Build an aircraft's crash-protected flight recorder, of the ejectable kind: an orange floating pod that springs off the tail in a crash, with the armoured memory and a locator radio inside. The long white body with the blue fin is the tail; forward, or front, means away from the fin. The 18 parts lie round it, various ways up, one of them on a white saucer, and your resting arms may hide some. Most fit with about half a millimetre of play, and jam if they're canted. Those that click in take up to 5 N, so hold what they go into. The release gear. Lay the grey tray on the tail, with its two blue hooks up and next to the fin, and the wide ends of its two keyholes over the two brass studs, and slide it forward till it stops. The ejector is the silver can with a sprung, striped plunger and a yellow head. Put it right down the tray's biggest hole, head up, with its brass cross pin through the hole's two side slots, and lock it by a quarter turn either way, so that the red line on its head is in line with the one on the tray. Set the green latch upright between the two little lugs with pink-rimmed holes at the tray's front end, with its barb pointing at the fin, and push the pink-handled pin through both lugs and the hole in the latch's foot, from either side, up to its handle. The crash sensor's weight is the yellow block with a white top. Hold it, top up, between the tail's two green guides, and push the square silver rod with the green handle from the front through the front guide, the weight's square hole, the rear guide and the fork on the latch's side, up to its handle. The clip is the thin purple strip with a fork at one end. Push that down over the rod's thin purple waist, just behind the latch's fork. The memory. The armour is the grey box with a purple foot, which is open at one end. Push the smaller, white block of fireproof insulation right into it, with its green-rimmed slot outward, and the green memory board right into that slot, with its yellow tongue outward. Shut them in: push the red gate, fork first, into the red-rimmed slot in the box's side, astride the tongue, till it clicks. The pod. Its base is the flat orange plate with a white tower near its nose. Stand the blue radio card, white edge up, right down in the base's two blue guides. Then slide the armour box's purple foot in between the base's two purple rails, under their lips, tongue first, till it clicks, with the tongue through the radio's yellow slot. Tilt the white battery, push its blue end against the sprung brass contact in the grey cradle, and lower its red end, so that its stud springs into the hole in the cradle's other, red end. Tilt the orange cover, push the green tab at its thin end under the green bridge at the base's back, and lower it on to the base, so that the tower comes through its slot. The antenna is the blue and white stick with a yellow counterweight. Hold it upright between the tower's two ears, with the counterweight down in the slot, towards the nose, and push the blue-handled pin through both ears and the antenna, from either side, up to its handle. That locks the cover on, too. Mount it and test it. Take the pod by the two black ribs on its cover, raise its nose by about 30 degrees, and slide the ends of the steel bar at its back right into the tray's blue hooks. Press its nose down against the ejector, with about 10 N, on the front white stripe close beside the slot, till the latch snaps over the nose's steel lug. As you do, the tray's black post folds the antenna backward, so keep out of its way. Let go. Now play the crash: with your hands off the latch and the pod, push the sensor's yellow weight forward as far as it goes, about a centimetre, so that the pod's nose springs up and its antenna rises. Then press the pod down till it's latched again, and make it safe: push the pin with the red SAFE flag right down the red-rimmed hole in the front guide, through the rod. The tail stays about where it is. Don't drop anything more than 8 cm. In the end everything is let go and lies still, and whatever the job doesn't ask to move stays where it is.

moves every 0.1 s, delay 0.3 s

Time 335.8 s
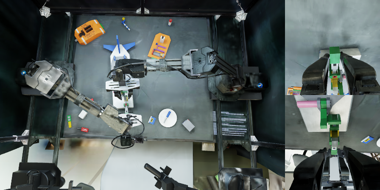C579 R477715284500592462600503507030 L478728264498597523400499493018

L500498513
L499497514
L499498515
L500498517
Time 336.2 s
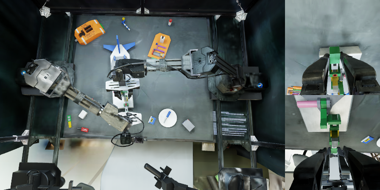C579 R477715284500592462600503507030 L477728266498597523400499494018

L500498515
L499499515
L500499519
L499500521
